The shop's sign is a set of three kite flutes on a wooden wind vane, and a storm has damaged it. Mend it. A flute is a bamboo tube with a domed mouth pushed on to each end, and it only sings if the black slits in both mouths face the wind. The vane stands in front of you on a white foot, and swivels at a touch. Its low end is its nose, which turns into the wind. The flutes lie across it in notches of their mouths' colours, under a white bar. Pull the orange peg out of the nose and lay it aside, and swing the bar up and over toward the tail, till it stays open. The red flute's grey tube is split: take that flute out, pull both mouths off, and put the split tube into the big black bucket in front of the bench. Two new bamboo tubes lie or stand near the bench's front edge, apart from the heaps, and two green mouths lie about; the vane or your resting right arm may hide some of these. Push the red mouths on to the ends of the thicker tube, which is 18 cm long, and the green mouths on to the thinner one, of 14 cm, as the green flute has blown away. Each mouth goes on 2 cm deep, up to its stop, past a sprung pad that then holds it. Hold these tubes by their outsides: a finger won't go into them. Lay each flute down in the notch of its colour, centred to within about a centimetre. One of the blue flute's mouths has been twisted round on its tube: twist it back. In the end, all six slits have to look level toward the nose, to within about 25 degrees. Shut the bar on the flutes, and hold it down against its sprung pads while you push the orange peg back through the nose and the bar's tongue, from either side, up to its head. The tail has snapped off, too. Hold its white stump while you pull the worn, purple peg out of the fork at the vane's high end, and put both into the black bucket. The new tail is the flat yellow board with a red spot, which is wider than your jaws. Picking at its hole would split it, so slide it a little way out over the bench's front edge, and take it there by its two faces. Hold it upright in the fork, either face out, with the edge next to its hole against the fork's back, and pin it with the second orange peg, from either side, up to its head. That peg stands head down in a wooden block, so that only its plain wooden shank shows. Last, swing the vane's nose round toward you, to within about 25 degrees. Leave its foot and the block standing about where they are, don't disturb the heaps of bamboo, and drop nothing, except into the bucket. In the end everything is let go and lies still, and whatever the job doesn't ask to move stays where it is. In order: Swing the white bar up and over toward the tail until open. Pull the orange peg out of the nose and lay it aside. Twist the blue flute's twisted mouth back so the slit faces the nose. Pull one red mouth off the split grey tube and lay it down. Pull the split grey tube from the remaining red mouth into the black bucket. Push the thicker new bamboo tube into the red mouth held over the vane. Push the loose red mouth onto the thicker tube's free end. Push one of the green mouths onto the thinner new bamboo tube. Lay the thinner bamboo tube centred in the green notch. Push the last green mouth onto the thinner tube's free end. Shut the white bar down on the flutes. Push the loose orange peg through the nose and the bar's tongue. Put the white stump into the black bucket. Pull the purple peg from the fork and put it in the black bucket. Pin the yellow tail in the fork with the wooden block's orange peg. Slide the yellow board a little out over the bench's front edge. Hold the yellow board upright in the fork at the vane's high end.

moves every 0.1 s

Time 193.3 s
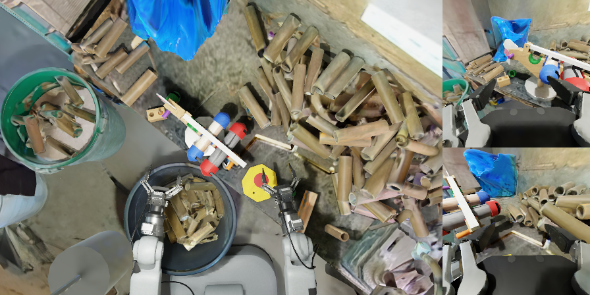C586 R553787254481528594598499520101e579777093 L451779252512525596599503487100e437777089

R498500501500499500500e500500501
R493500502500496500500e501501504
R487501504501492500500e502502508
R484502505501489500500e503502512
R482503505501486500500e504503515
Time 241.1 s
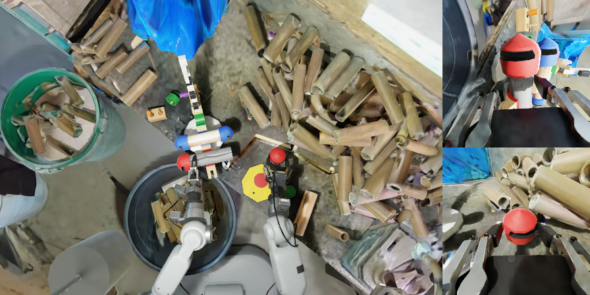C586 R559807264508546589600500491068e577781108 L478799257499550587487414549052e439781115

hold
hold
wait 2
R500505500
R500510500
R500521499e516497503
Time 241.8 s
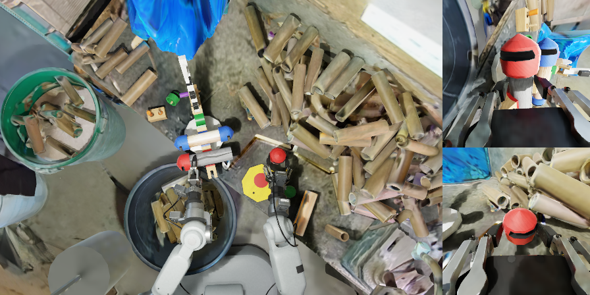C586 R559809264508545589600501491068e577780108 L478799257499550587487414549052e439781115

R500529499e520496505
R500533499
R498531500
R499526500
R499521500e510498507
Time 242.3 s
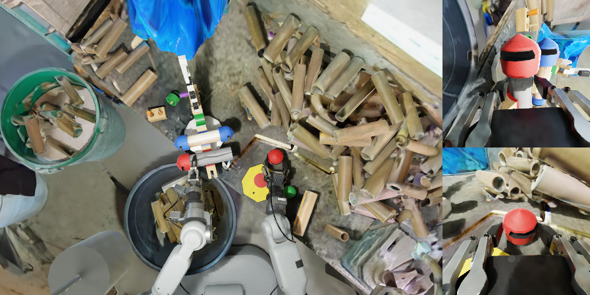C586 R559823264508546589600501491068e582780109 L478799257499550587487414549052e439781115

R499514500e513497507
R500509500
R499505500500500500525
R499503500500500500525
R500502500500500500522
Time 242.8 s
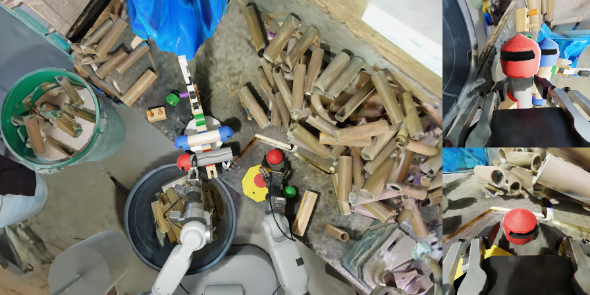C586 R559826264508545589600500491088e584779111 L478799257499550587487414549052e439781115

R499501500500500500507
hold
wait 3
R500495500
R500489499
R500476498e512496499
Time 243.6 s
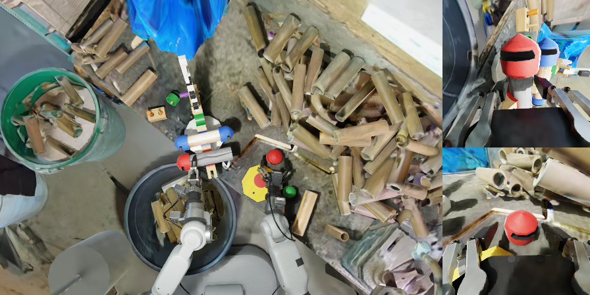C586 R559823263508546589600500491091e585779111 L478799257499550587487414549052e439781115

R501467496e515495499
R499461497
R497462496
R500471497
R501479499
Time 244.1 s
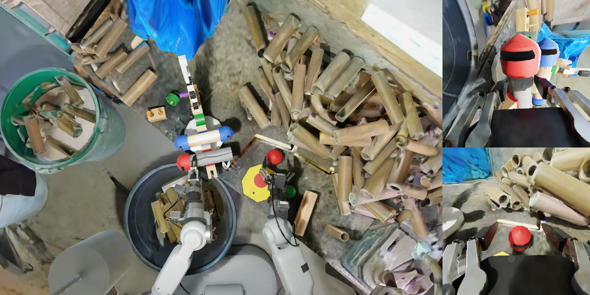C586 R558808262508545589600500491091e589777110 L478799257499550587487414549052e439781115

R501490499e508497502
R502496499e508497502
hold
hold
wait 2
R492496498499502506500
